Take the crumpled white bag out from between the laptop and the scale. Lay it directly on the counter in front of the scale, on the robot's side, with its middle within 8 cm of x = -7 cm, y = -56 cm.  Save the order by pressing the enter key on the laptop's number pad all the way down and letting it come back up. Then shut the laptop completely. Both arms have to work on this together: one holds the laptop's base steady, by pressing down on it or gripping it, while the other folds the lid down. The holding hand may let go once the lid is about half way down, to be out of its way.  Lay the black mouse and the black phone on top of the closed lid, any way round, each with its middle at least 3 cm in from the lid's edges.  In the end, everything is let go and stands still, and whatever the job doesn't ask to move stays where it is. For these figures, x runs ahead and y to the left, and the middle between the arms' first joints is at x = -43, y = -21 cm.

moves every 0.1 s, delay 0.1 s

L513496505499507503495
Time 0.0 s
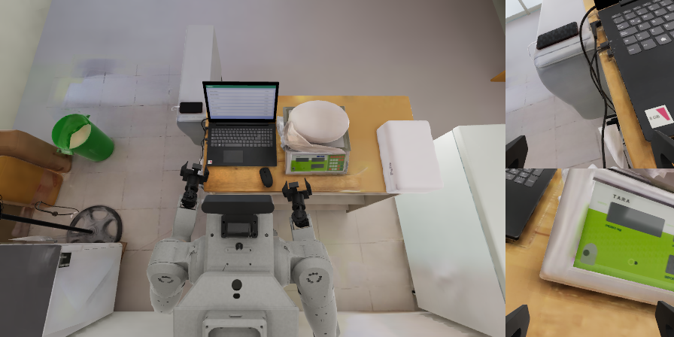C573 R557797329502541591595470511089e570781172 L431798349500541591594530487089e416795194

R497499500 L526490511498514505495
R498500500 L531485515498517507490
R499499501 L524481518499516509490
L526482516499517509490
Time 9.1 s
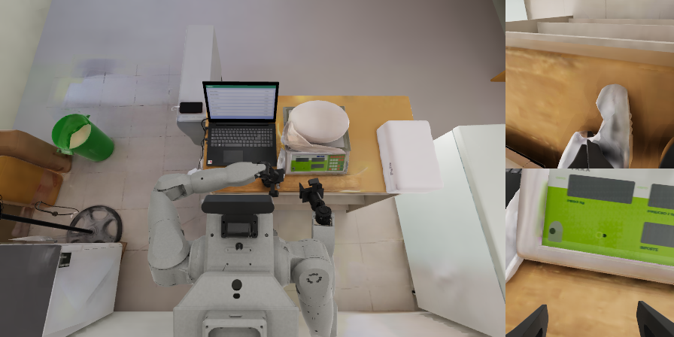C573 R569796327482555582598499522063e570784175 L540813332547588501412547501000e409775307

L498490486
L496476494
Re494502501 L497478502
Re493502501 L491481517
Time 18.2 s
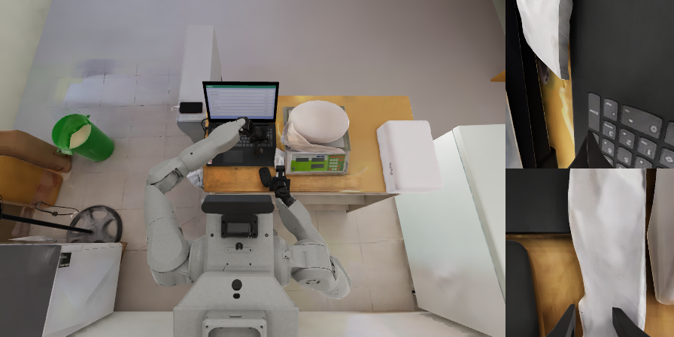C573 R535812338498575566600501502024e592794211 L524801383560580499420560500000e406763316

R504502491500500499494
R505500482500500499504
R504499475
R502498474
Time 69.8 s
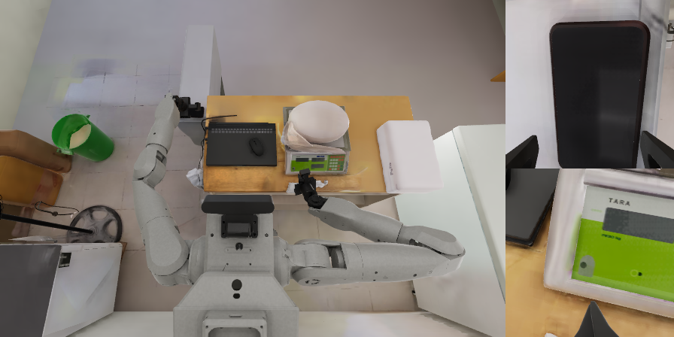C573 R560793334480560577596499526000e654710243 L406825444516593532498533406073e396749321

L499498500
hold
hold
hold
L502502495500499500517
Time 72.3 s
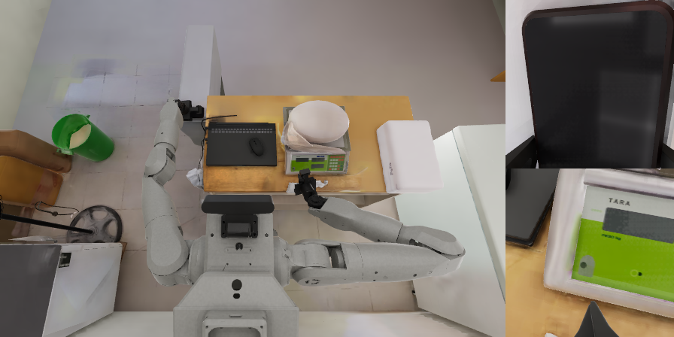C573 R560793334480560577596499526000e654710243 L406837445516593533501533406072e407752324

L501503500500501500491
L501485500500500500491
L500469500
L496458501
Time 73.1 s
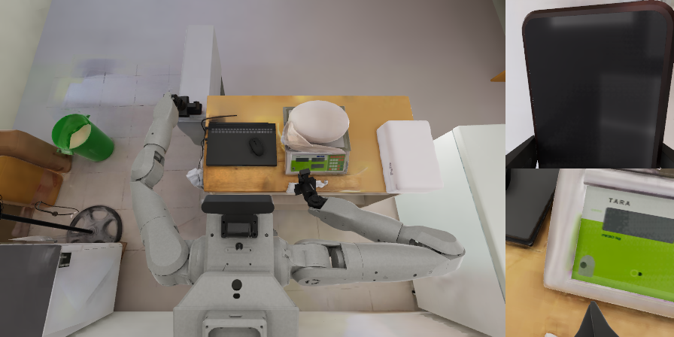C573 R560793334480560577596499526000e654710243 L404824444515594532500532405072e394749320

L503497502
L504497502
L504496502
L502496502
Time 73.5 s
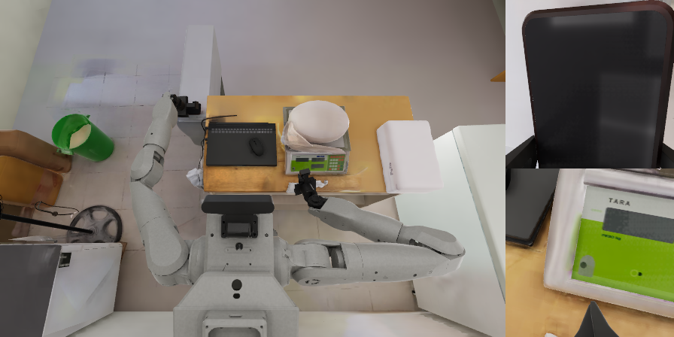C573 R560793334480560577596499526000e654710243 L404824444515594532500532405072e394749320

L501496502
L499497502
L500498501
hold
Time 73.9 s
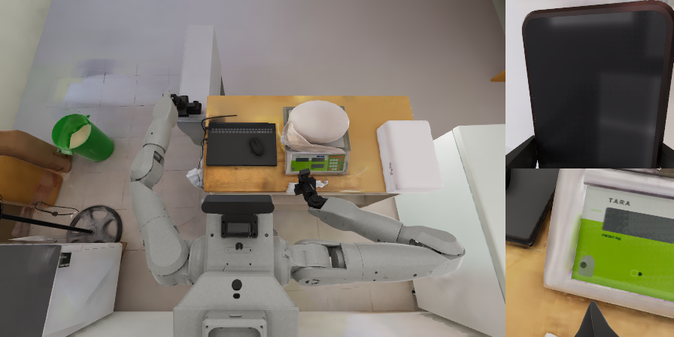C573 R560793334480560577596499526000e654710243 L404823444515593532500533405072e394749320

hold
hold
L501480497
L503460493
L505450492
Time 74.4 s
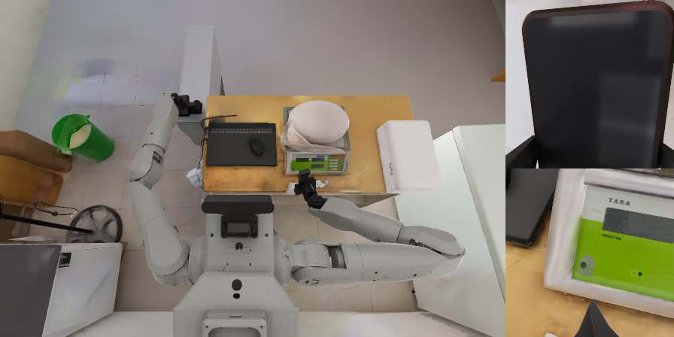C573 R560793334480560577596499526000e654710243 L407820443515594531500532405072e392748320

L498451491
L505464483499499501490
L513476477497499501490
L523489474496499500490
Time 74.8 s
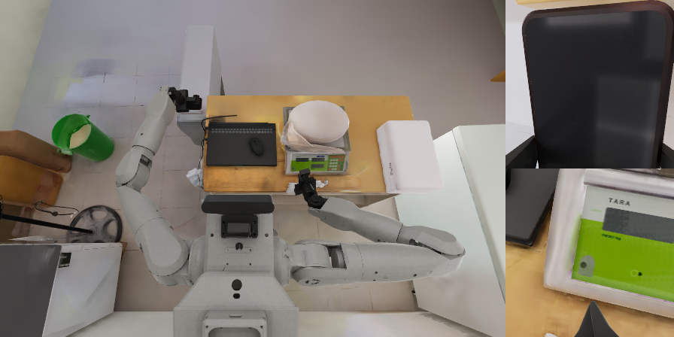C573 R560793334480560577596499526000e654710243 L410802438515594531501531405072e382744315

L527497474496500499490
L523502476496500500490
L522504475495499500490
L520504474495499500490
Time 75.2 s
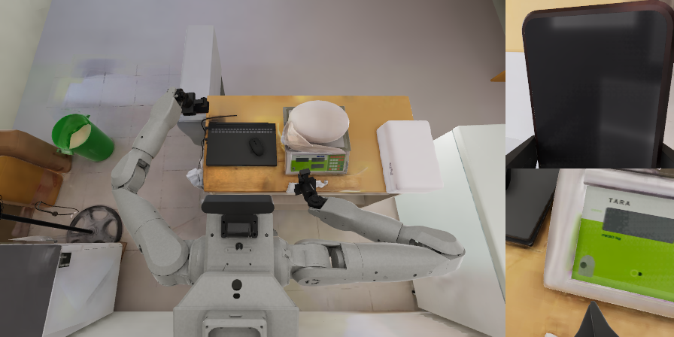C573 R560793334480560577596499526000e654710243 L422799429515595526502526404072e378744313

L519503476496499500490
L521502476496499500490
L524501474496499500490
L522502476496499500490e500508495
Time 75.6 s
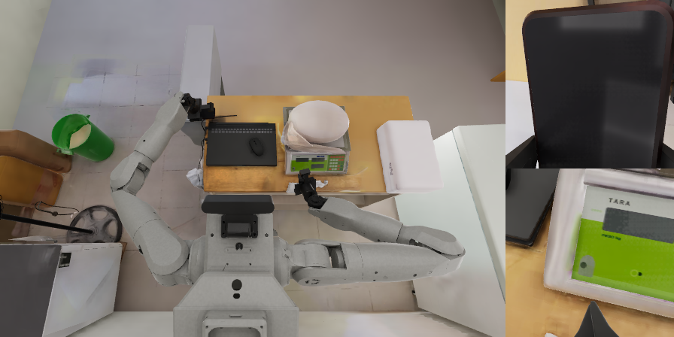C573 R560793334480560577596499526000e654710243 L431799420515597521505521402072e377745311

L522503475495500500490e501509496
L524503475495499500490
L523504475496499500490
L525502476496500500490
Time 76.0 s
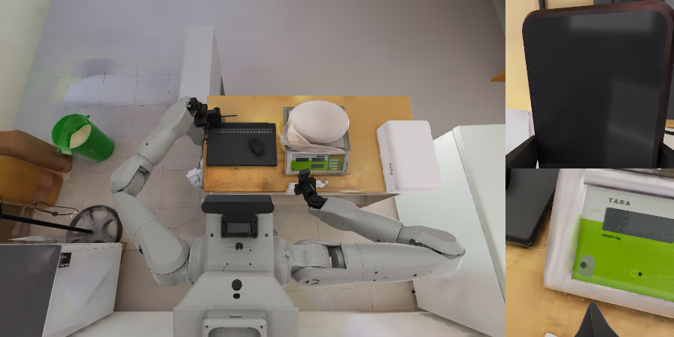C573 R560793334480560577596499526000e654710243 L440799410515598515507514401072e377747309

L525502475496500500490
L524502476496500500490
L526502476496500500490
L528503475495499500490
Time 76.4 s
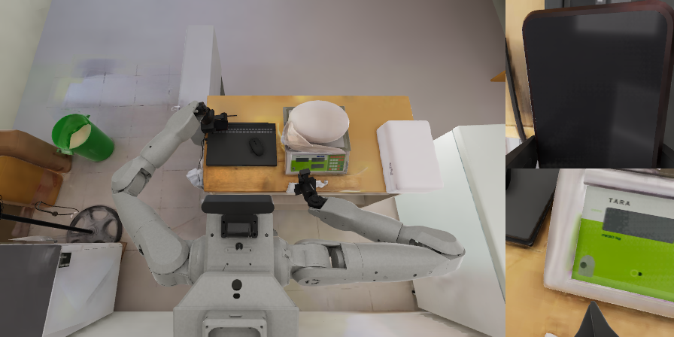C573 R560793334480560577596499526000e654710243 L449799401515598510508509401072e377748309

L526503476496500500490
L525506476497500500490
L523509477
L516508484498500500490
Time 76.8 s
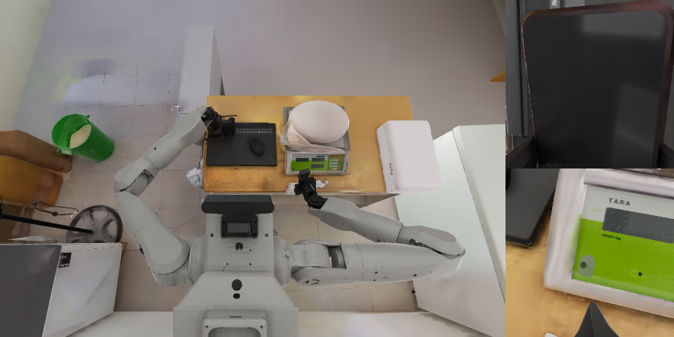C573 R560793334480560577596499526000e654710243 L459799393516599506510504401072e379750309

L513510486
L511512487
L510512487
L508509490
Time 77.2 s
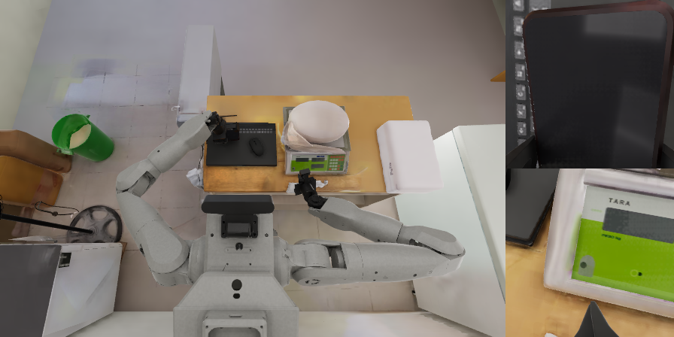C573 R560793334480560577596499526000e654710243 L464802388516599504510503401072e380752308

L507509493e505511496
L505508495e505512496
L506509494
L506510492
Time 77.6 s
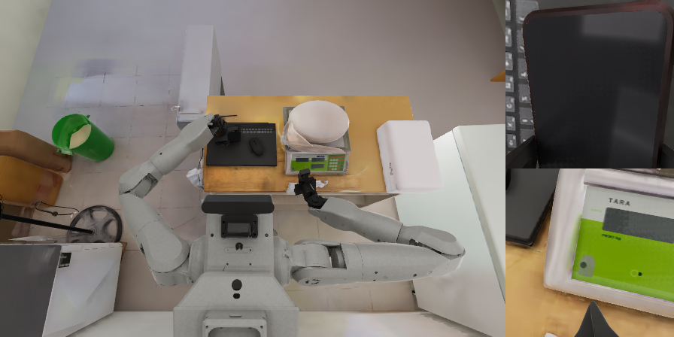C573 R560793334480560577596499526000e654710243 L465804386515599506510504401072e381755307

L504509495
L502510497
L501509498
L501506498
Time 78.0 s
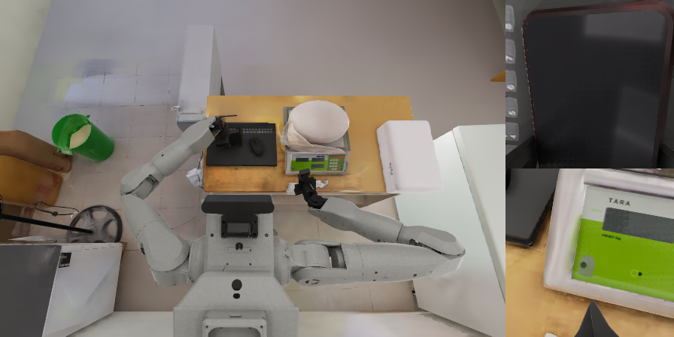C573 R560793334480560577596499526000e654710243 L467807384515599504510503401072e382757306

L501504499
L501503499
L501503499
L501503499
L501503499
L501503499
L501503499
L502502499
L501502499
hold
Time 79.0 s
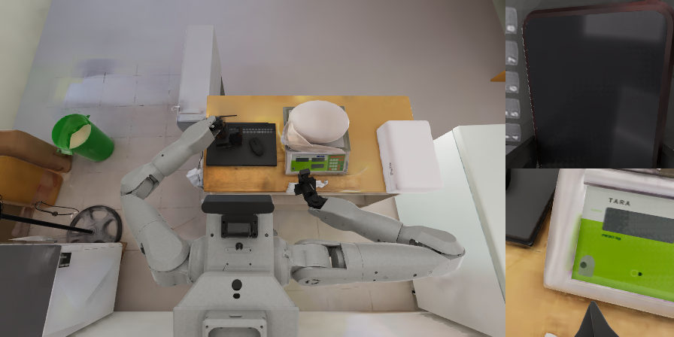C573 R560793334480560577596499526000e654710243 L467807385516599505510503401072e382757306

L500501499500501500518
L500501499500501500518
L500501498499500500514
L499502497
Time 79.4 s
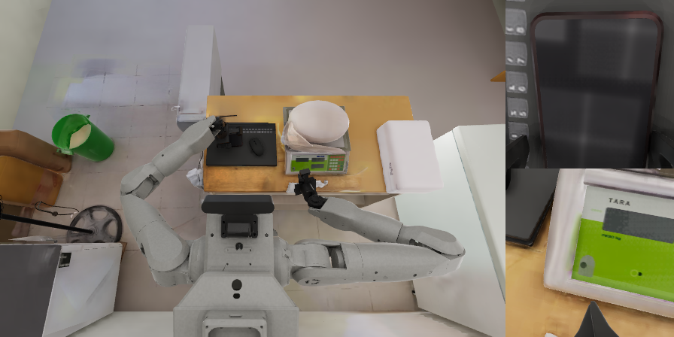C573 R560793334480560577596499526000e654710243 L467806386516599507510505401087e382757306

L500502498
L500502498
L500501498
L499497499
L499493500
L498489503
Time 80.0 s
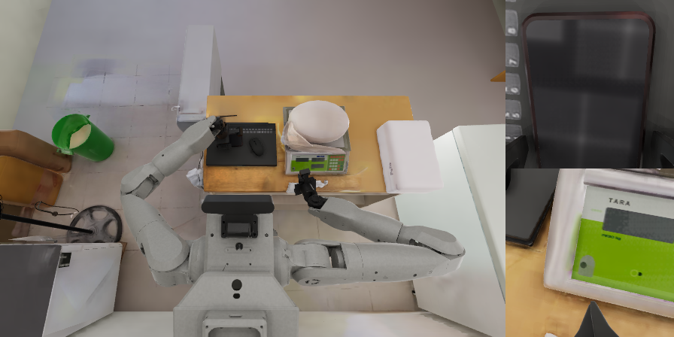C573 R560793334480560577596499526000e654710243 L467807385516599505509503400088e382757306

L497486506
L492470506
L488453507
L482444507503499500500
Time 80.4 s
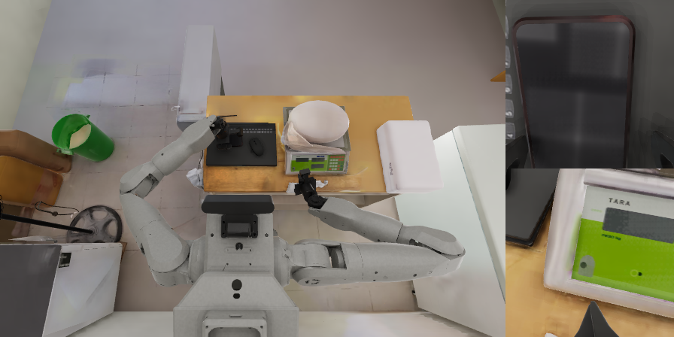C573 R560793334480560577596499526000e654710243 L467802382516599501508500400088e381754307

L476443508504499500500
L483464506503499500500
L491484506503498501500
L496495505
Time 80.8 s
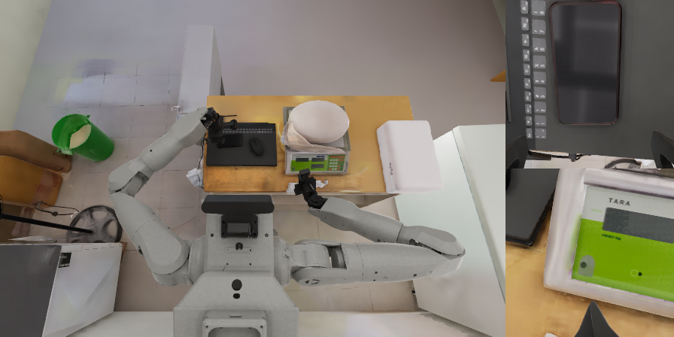C573 R560793334480560577596499526000e654710243 L461785384516599503508502400088e375746309

L499499503
L499495504
L500495505
L499496504
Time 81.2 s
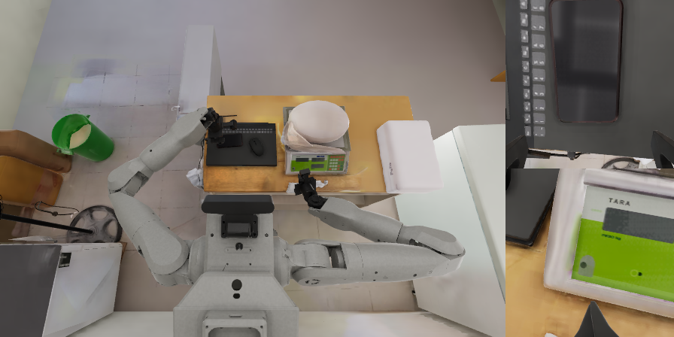C573 R560793334480560577596499526000e654710243 L461786383515599503509502400088e375745308

L500498502
hold
hold
hold
